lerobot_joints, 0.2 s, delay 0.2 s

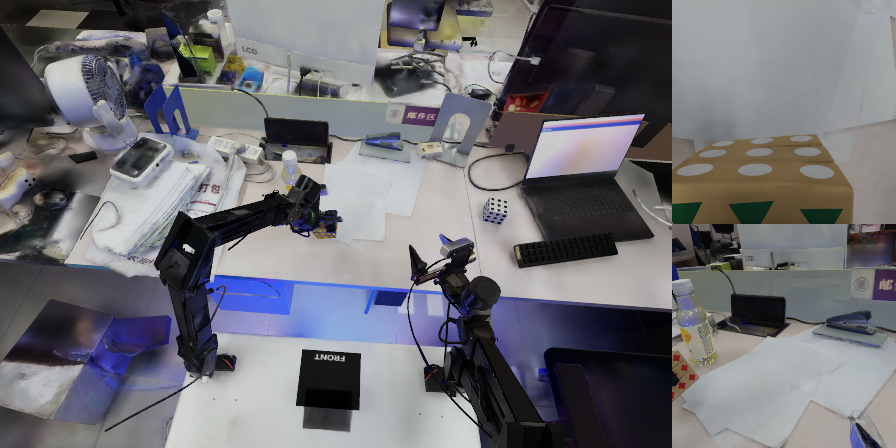R joints 0 39 4 35 -26 5, 273 -222 191, 89 45 -1, 45 -89 -9, 88. L joints -33 102 72 -26 7 -29, 372 38 90, 36 -39 -85, -16 -92 36, 57. Camera -182 0 941, 55 0 -83, 5 -100 3
{"right_j1.pos": 0.1, "right_j2.pos": 38.7, "right_j3.pos": 3.5, "right_j4.pos": 34.6, "right_j5.pos": -26.4, "right_j6.pos": 4.8, "right_grip.pos": 100, "left_j1.pos": -33.2, "left_j2.pos": 102.5, "left_j3.pos": 72.3, "left_j4.pos": -25.7, "left_j5.pos": 6.8, "left_j6.pos": -29.0, "left_grip.pos": 65}

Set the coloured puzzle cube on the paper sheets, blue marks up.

{"right_j1.pos": 5.1, "right_j2.pos": 76.0, "right_j3.pos": 14.3, "right_j4.pos": 63.1, "right_j5.pos": -48.7, "right_j6.pos": 2.7, "right_grip.pos": 100, "left_j1.pos": -27.1, "left_j2.pos": 88.3, "left_j3.pos": 50.6, "left_j4.pos": 2.0, "left_j5.pos": 25.4, "left_j6.pos": -48.8, "left_grip.pos": 18}
